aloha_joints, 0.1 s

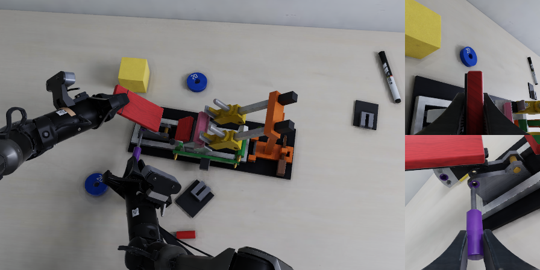R joints 75 138 -83 78 -53 7, 311 161 56, 89 29 -35, -5 -70 -71, 14. L joints 6 102 -46 76 -43 -103, 417 202 140, 67 -58 -47, -6 -66 74, 14. Camera -1 -14 951, 40 4 -91, 10 -99 0
[0.103, 1.780, -0.812, 1.330, -0.747, -1.796, 0.14, 1.301, 2.408, -1.442, 1.367, -0.917, 0.121, 0.14]

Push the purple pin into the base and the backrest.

[0.091, 1.789, -0.798, 1.313, -0.735, -1.774, 0.00, 1.301, 2.408, -1.442, 1.367, -0.917, 0.121, 0.00]
